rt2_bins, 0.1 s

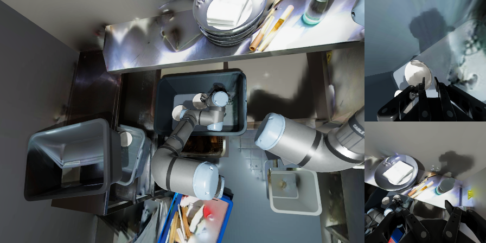R 371 -362 721, 50 0 -87, -2 -100 -1, 87. L 406 62 70, 32 27 -91, -70 -58 -41, 30. Camera -3 -1 1206, 29 21 -93, -27 -92 -29

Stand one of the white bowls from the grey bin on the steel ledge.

0 128 128 128 128 128 128 0 128 128 126 128 128 128 168
